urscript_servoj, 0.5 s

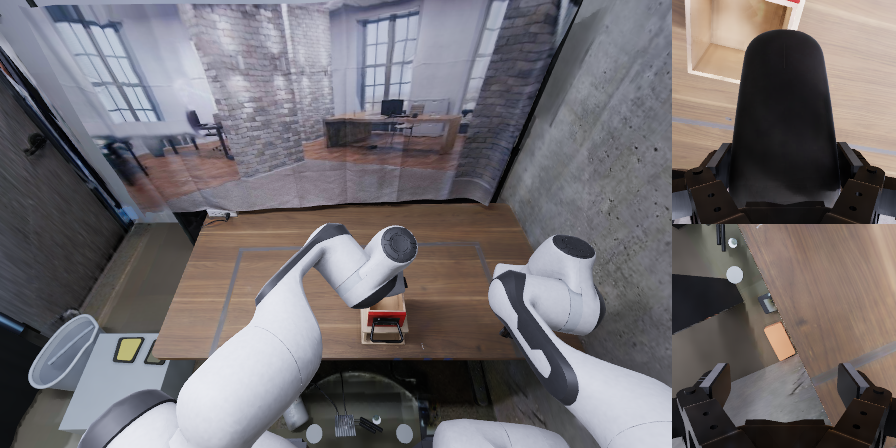R joints -6 -43 -18 -156 -13 114 -122, 293 -385 286, 0 0 -100, 90 -44 0, 73. L joints -19 -21 -19 -137 18 133 73, 426 -28 352, 44 9 -89, -22 98 -2, 67. Camera -57 46 1089, 66 2 -75, -1 -100 -3
servoj([-0.0985, -0.7556, -0.3062, -2.7286, -0.2258, 1.9862, -2.1360]) # right
rq_move(37) # right
servoj([-0.3332, -0.3648, -0.3386, -2.3921, 0.3167, 2.3286, 1.2749]) # left
rq_move(54) # left

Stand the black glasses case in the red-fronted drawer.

servoj([-0.3256, -0.2717, -0.3744, -2.3661, 0.4469, 2.4869, 1.3052]) # left
rq_move(173) # left
